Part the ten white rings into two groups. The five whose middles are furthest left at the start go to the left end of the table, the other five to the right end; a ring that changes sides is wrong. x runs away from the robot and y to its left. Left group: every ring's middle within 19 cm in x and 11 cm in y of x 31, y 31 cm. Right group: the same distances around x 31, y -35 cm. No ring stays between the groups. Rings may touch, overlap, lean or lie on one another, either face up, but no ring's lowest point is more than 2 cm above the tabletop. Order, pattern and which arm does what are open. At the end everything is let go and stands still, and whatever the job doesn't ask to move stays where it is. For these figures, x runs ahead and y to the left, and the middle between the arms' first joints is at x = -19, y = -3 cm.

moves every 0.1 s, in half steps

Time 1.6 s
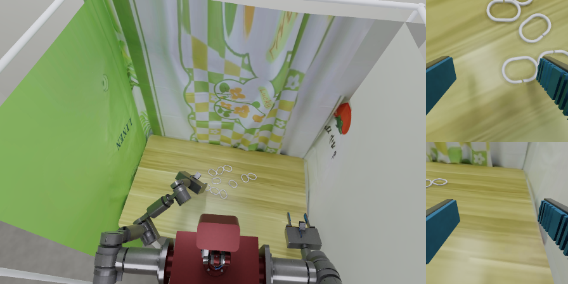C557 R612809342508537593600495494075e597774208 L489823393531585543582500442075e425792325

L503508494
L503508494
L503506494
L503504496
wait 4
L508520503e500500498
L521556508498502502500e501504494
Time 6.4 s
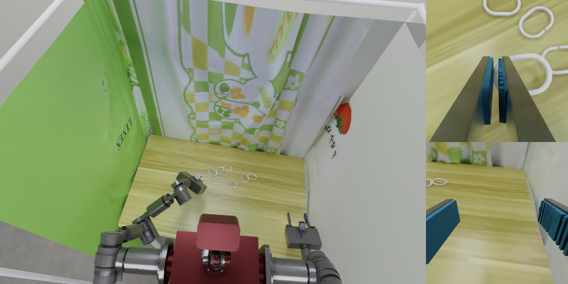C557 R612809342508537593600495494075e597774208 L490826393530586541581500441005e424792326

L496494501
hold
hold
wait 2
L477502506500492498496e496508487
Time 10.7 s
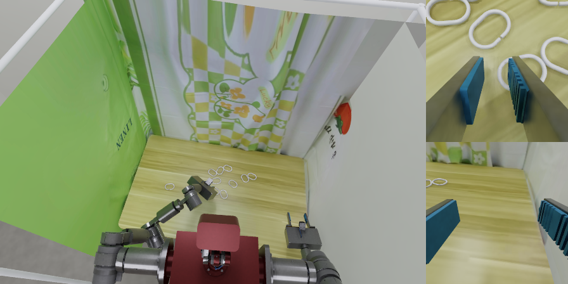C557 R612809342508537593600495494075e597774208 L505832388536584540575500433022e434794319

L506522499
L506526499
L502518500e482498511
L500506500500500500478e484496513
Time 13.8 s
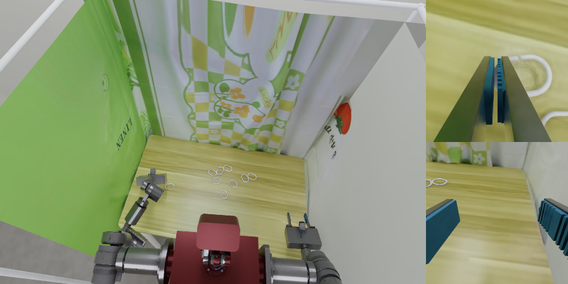C557 R612809342508537593600495494075e597774208 L425831403495585553600499510003e406798312

L500524500
L500528500
L500518500
L500506500500500500520
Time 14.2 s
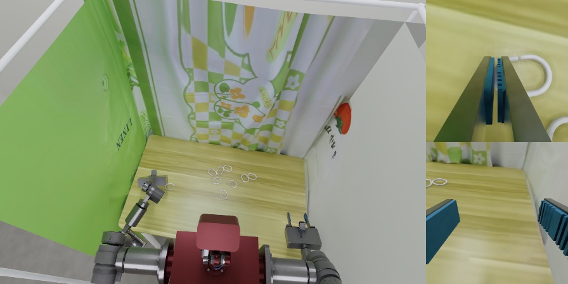C557 R612809342508537593600495494075e597774208 L426836403496585553600499509009e406799310

L500500500500500500520
L502480498500500500508
L504460499
L520444501
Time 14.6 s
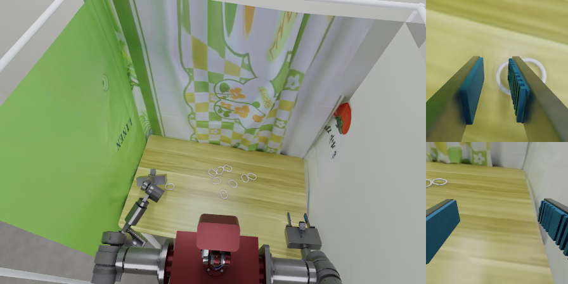C557 R612809342508537593600495494075e597774208 L426830403495585553600500510022e406798312

L536434500
L526460500
L506490501
hold
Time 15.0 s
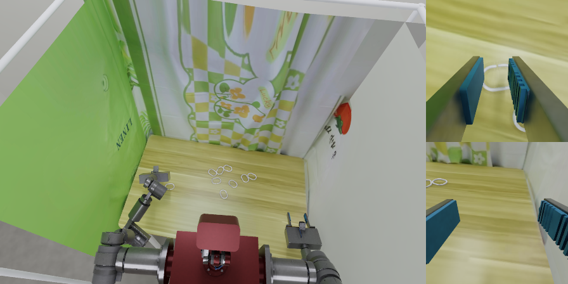C557 R612809342508537593600495494075e597774208 L431823403496584553600499509022e410797317

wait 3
L521506506500504500500e508500501
L577518515500518500500e525498508
L643528520500534498500e546496516
L694532516503546496500e564492519
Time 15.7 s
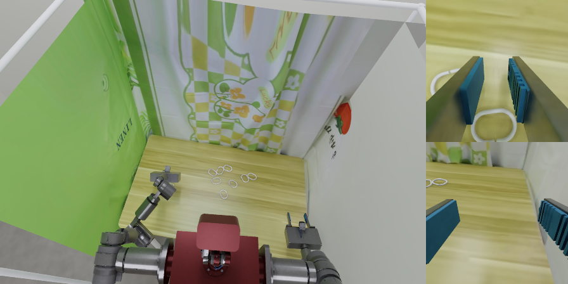C557 R612809342508537593600495494075e597774208 L446827405503585553600499497022e415796319

L724526505507552495500e574488520
L730516492509554495500e574482520
L710508480511550498500e570478520
L662500474510538500500e554480515
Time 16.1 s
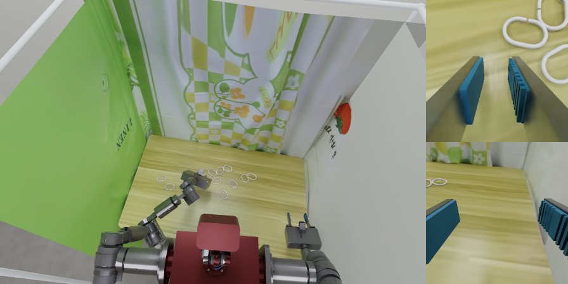C557 R612809342508537593600495494075e597774208 L498832404527581552590499456022e431792323

L596498482506522499500e535486508
L538496492504510501500e514494502
L506500499
hold
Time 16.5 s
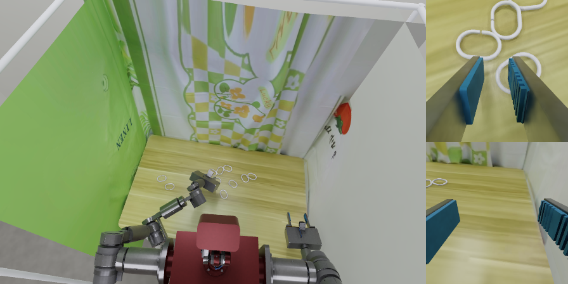C557 R612809342508537593600495494075e597774208 L507831402531580552586500449022e435791324

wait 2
L500510500
L502522500
L504528501
L502518500
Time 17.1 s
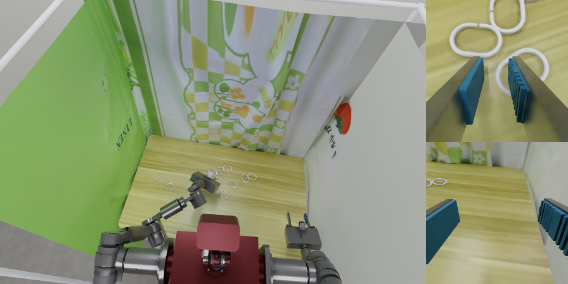C557 R612809342508537593600495494075e597774208 L507835402531579552586500449022e435791324

L500504500498498498478e491498507
L500500500500498498478e492496509
L500500500500500500500
L500500500
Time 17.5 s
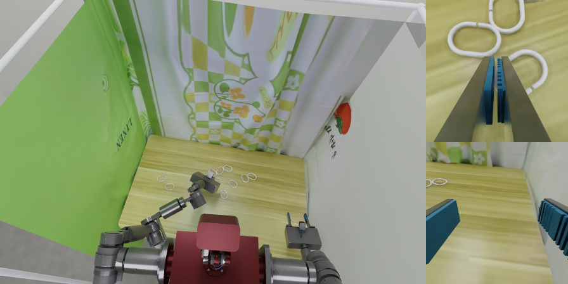C557 R612809342508537593600495494075e597774208 L507835402531579553586499449003e434791325

L496504499
hold
hold
hold
L498480500
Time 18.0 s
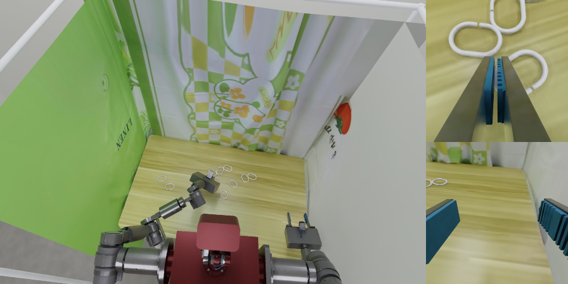C557 R612809342508537593600495494075e597774208 L507835402532579552586499450003e433791325

L496462501
L481446505
L466432507
L479462505
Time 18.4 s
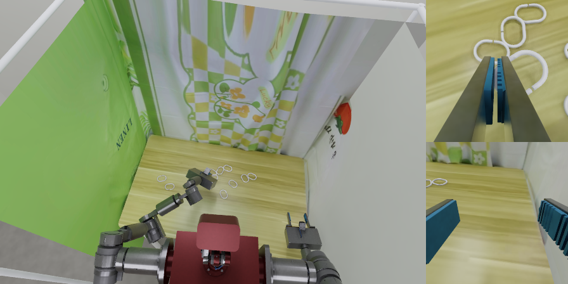C557 R612809342508537593600495494075e597774208 L503823403532579553586499450003e432790327

L493490503
hold
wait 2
L466510509498490502498e488504496
L381532533496468501498e454518484
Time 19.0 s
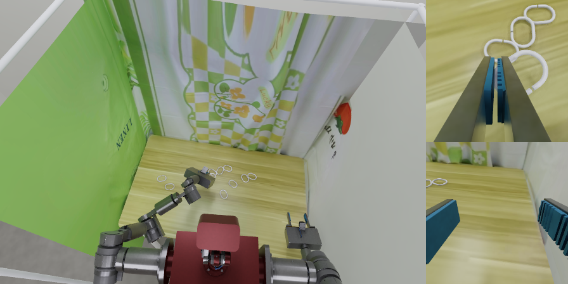C557 R612809342508537593600495494075e597774208 L500824404530579553588499452003e431789328

L287546552496446499498e414530467
L230542548498436502498e396530456
L243524532501442504498e403520460
L327508516504460503498e436510471
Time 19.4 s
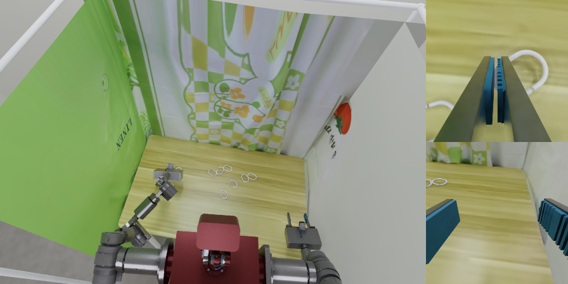C557 R612809342508537593600495494075e597774208 L445831414503580560600499496003e411795320

L430502505502484502498e476504488
L488500500
hold
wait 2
L500512500
